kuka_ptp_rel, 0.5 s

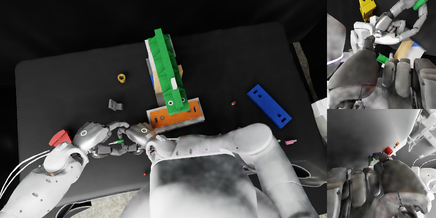R joints 63 -4 -26 73 -81 -38 -27, 331 199 42, -4 64 -76, -100 -8 -2, 8, tips -37 -89 190, -39 -108 194, -22 -78 94, -2 -80 88, 17 -86 79. L joints 34 -78 22 108 -90 -17 18, 323 174 165, -6 -65 -75, 98 -19 9, 72, tips -61 56 192, -62 143 193, -27 82 91, -7 83 86, 12 89 76. Camera 188 52 1101, 23 -3 -97, -13 -99 0

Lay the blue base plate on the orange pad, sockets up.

R: PTP_REL {A1 -1.36, A2 0.71, A3 0.00, A4 -2.60, A5 0.32, A6 -0.10, A7 1.82}
R: GRIP(3.8)
L: GRIP(74.3)
